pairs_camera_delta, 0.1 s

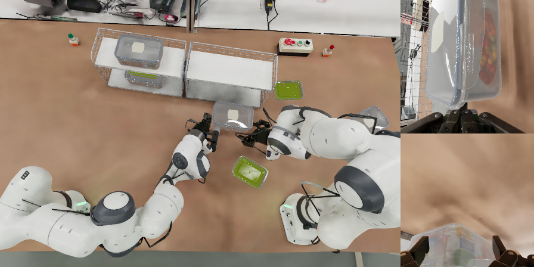R 221 -17 1204, -56 -23 80, -65 71 -25, 87. L 52 -80 1207, 37 -52 77, -10 80 60, 0. Camera 1176, 5 -29 -95

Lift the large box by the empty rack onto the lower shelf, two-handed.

R: position x=-8 y=-5 z=-9 rotation rx=+0.2 ry=-0.7 rz=-0.1 grip=+1 | L: position x=+8 y=-3 z=-8 rotation rx=-0.4 ry=+0.5 rz=+0.7 grip=+1
